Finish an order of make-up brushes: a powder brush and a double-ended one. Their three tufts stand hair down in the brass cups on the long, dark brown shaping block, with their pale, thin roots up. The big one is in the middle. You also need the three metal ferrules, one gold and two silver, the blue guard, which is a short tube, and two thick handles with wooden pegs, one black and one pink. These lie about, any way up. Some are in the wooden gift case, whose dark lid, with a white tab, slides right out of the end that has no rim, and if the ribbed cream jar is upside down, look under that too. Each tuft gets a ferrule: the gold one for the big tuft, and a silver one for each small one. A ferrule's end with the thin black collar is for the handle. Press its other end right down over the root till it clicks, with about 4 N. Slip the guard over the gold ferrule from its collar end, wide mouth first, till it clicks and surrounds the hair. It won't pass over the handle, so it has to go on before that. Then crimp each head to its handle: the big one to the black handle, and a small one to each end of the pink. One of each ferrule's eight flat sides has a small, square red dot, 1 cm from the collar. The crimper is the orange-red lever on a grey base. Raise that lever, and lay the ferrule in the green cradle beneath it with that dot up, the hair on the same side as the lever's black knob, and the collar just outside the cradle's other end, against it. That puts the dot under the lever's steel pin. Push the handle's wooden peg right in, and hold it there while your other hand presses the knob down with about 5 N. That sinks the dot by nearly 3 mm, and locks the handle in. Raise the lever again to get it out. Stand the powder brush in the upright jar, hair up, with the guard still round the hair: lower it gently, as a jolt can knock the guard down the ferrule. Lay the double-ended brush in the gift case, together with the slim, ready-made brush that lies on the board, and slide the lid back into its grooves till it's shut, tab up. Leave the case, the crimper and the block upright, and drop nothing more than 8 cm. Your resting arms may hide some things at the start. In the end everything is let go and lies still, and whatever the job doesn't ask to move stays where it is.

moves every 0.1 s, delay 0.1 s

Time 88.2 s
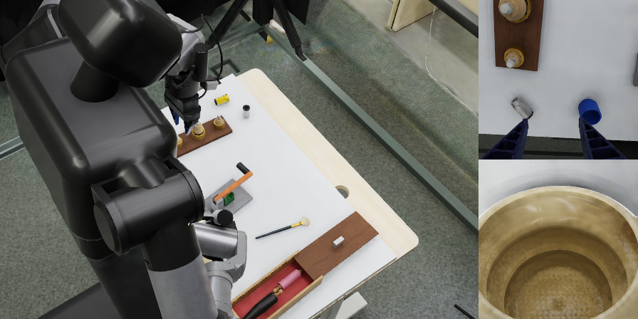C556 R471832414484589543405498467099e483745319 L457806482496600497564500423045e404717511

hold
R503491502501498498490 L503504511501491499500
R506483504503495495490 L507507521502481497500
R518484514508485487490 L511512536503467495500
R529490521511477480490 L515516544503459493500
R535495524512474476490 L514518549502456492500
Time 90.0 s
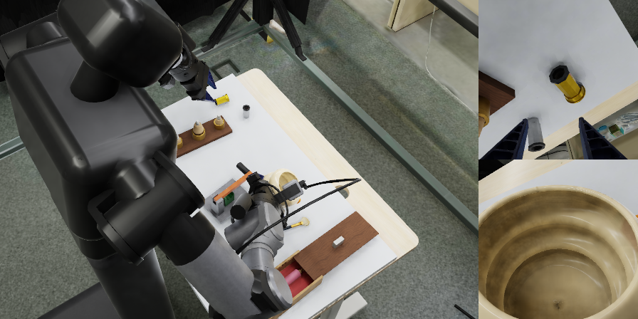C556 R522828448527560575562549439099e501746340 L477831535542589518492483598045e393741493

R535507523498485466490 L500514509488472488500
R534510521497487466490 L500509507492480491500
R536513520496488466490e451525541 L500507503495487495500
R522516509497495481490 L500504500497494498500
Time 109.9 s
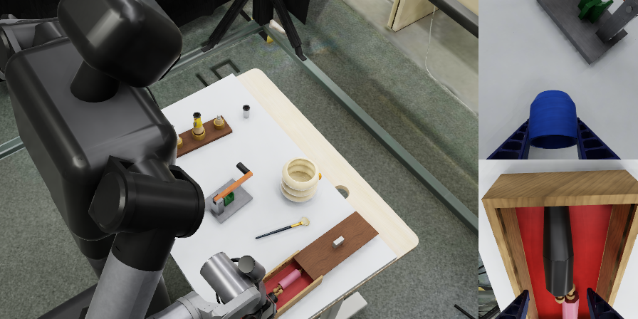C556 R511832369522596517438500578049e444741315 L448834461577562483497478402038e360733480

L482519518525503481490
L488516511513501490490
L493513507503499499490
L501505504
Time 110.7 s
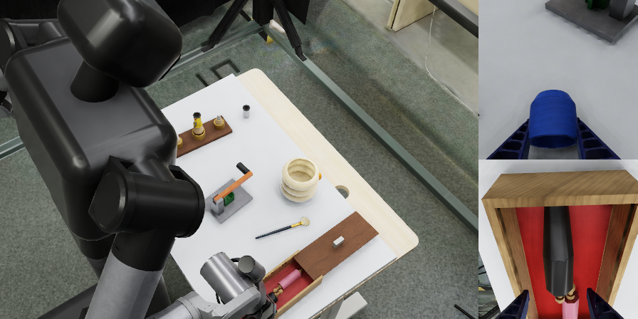C556 R511832369522596517438500578049e444741315 L443841466586550493492500400038e359741464

hold
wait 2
L500500501500500500519
L499500501500500500519
L499500501501500506516
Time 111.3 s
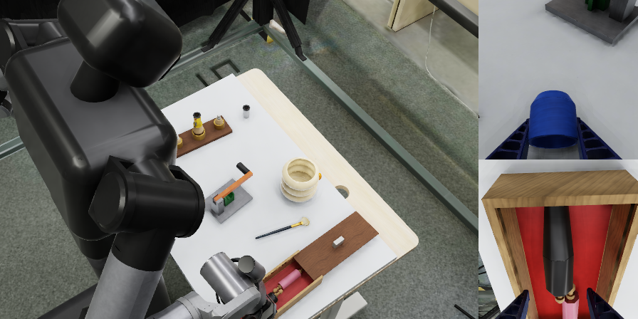C556 R511832369522596517438500578049e444741315 L444840466586550493492500400053e358740465

L498500500501500512500
L499496499501500516500
L498495499501500519500
L500493498500500520500
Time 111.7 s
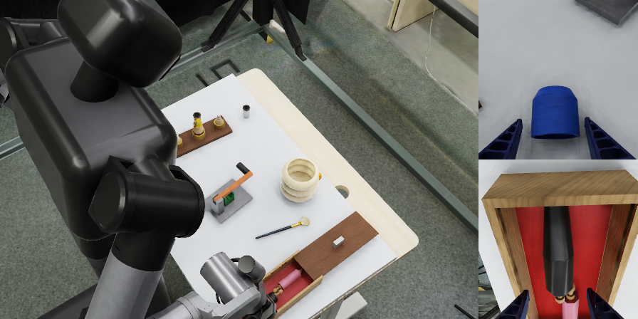C556 R511832369522596517438500578049e444741315 L442841467571570495492501400055e356736469

L501493497500500521500
L504493498501500520500
L504494498501501520500
L504495499501501521500
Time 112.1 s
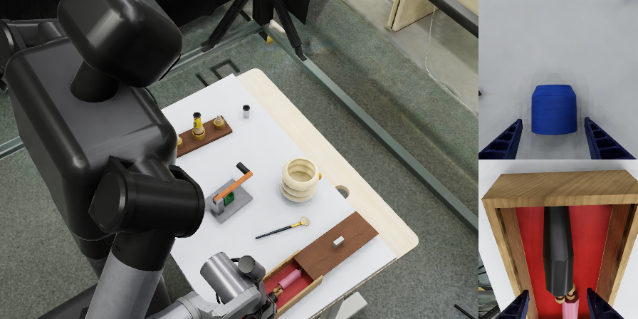C556 R511832369522596517438500578049e444741315 L440840466544590497493500400055e361736477

L506495500502500521500
L507497498501500521500
L507499498501500521500
L506501501502501524500
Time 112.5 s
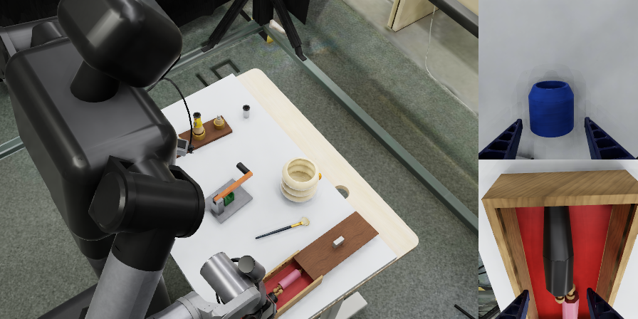C556 R511832369522596517438500578049e444741315 L440839466513599500493501400055e378744481

L505502500502500527500
L505503502502500528500
L503505501502500528500
L501505502502500524500
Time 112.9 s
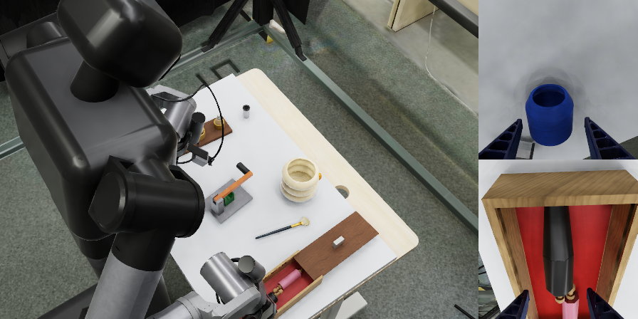C556 R511832369522596517438500578049e444741315 L441841466472596502492500400055e403751479

L498504502502500521500
L497503502501500515500
L499502501501500510500
L499501502501500505500e517494501
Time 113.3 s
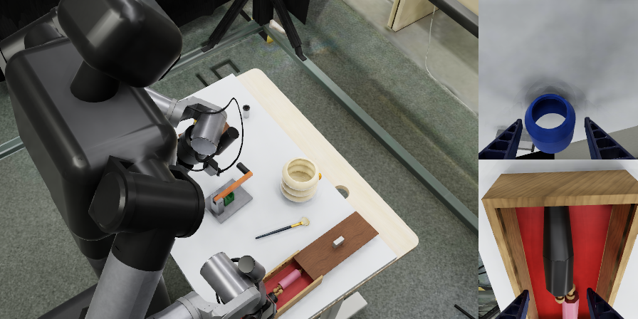C556 R511832369522596517438500578049e444741315 L440842466451587505492501400055e421752474

Le508495504
L500500503
hold
hold
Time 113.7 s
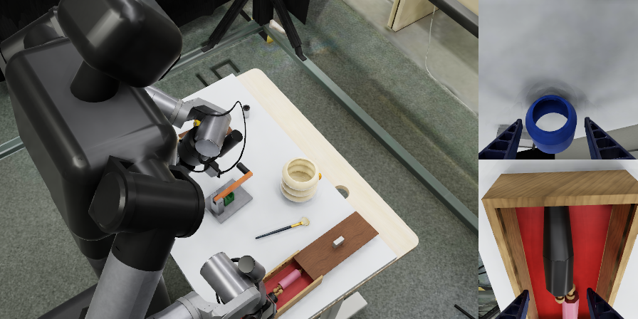C556 R511832369522596517438500578049e444741315 L440842466450586505492500400055e424751474

L500500500500499500460
L500500500500499500460
L500500500500500500460
L500500500500500500463
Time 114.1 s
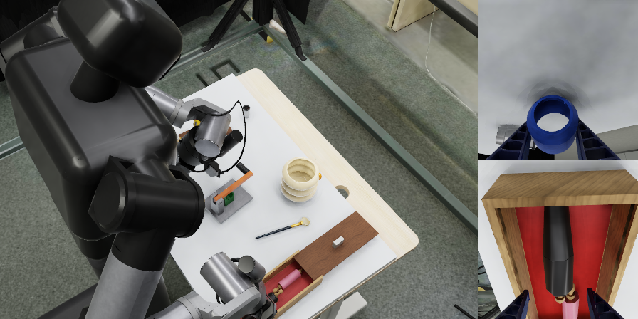C556 R511832369522596517438500578049e444741315 L440842466450586505492501400038e424751474

L500500500500500500463
L500500500500500500463
L500488500
L500476500
L506465508501499490490
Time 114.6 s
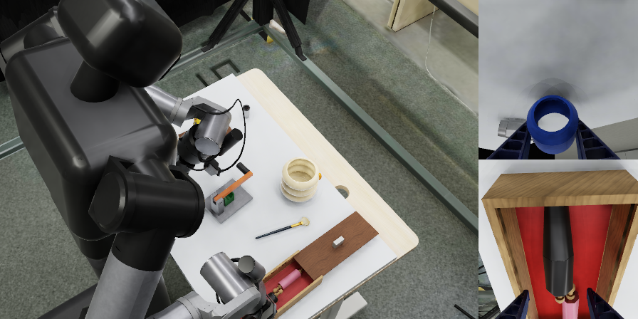C556 R511832369522596517438500578048e444741315 L440837466449586505492501400038e420749479

L512457516502499480490e460481546
L518458525502499469490e444470554
L523462530502500461490
L521466532502499459490
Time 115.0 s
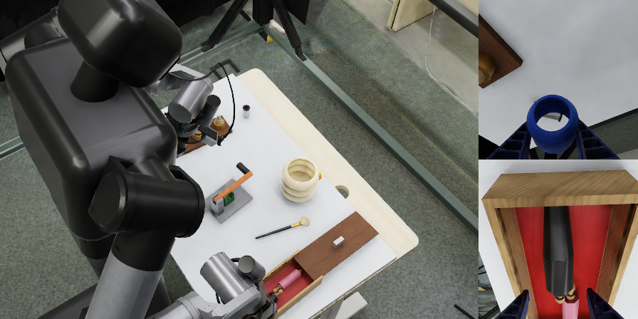C556 R511832369522596517438500578049e444741315 L448821477489599507497507400038e400739493

L521469532502498459490
L519474532500498460490
L517477533500498461490
L515483534499498463490
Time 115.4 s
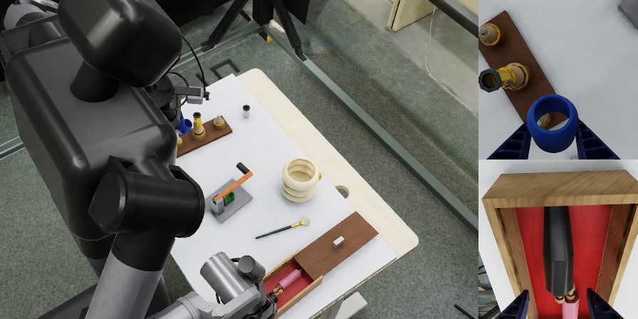C556 R511832369522596517438500578049e444741315 L460809491548588508503507400038e371724498

L506491523499499476490e467484483
L506494526500498475490e476499479
L506495519500498481490
L501509518499498485490
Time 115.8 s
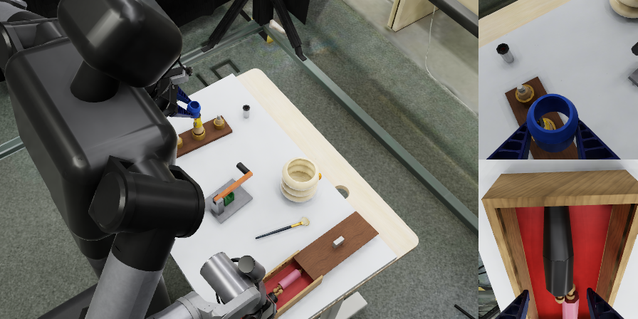C556 R511832369522596517438500578049e444741315 L464806499575566507507503400038e359720492

L510512519499500479490
L502519515499499488490
L498519508
L501508502
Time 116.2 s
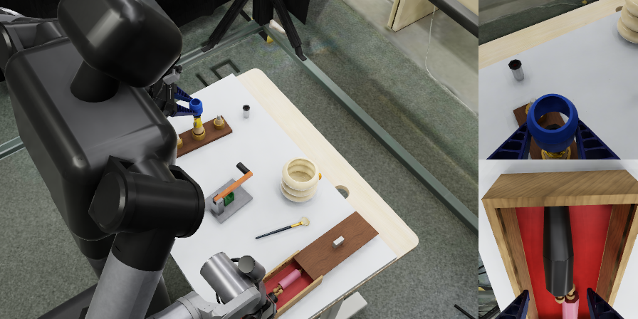C556 R511832369522596517438500578049e444741315 L466811504586551506507500400038e359726488

L500503500
hold
hold
L500502500
L500504499
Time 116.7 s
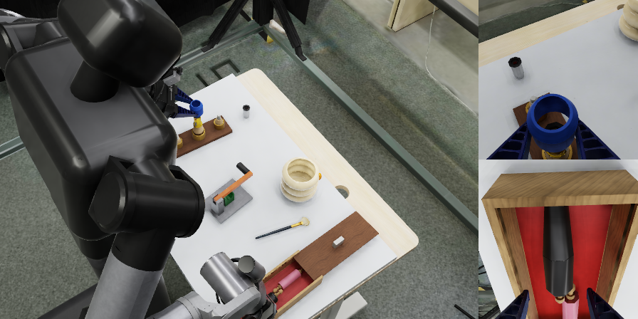C556 R511832369522596517438500578049e444741315 L466812505586551506507500400038e360727487

L500505499501501500490
L500504500
L500504500
L500505500
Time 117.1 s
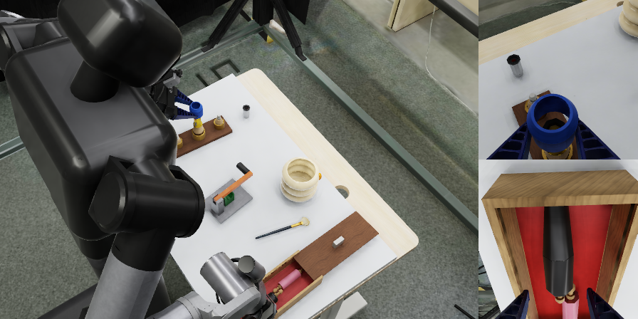C556 R511832369522596517438500578049e444741315 L466814504586551506507501400038e361728487

L500506500
L501504500
L501504500
L500505500
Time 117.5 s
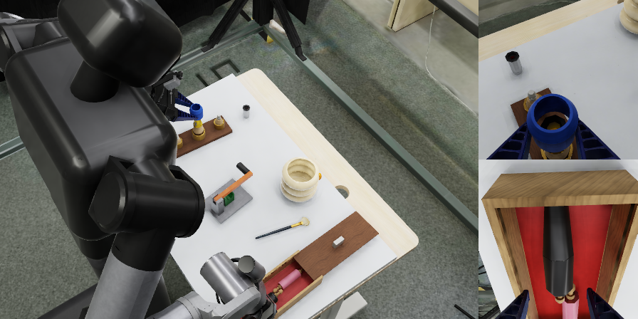C556 R511832369522596517438500578048e444741315 L466815504586551506507501400038e362730487

L500506500
L501504500
L501503500
L500504500
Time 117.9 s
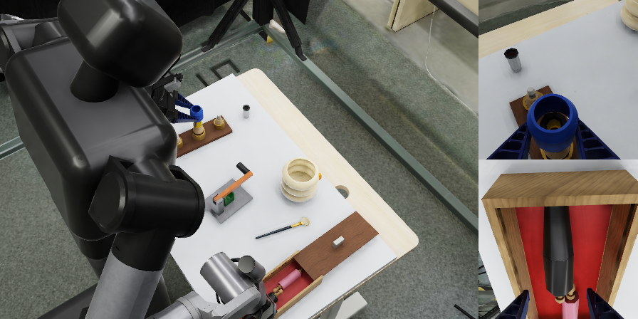C556 R511832369522596517438500578049e444741315 L466817504586551506507501400038e363731486

L500506500
L500504500
L501504500
L501505500
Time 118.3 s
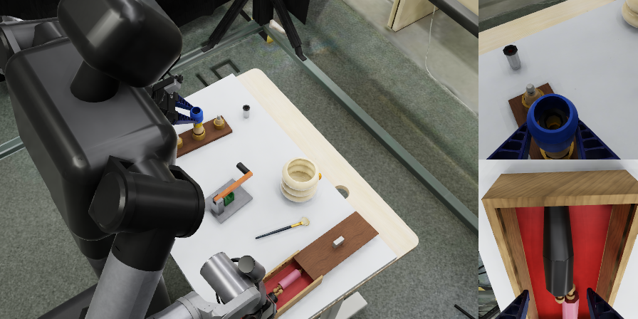C556 R511832369522596517438500578049e444741315 L466819504586551506507501400038e363732486

L500506500
L500504500
L501504500
L501504500
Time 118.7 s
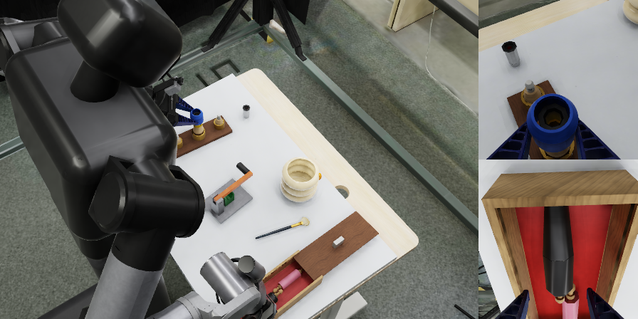C556 R511832369522596517438500578049e444741315 L466821504586551506507501400038e364733486

L500505500
L500504500
L501504500
L501505500
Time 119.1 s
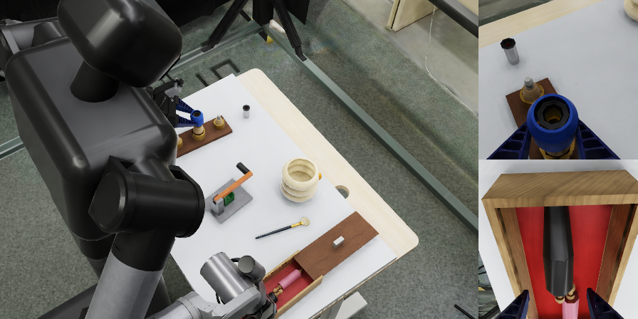C556 R511832369522596517438500578049e444741315 L466823505586551506507501400038e365734485

L500506499
L500504500
L501504500
L501505500
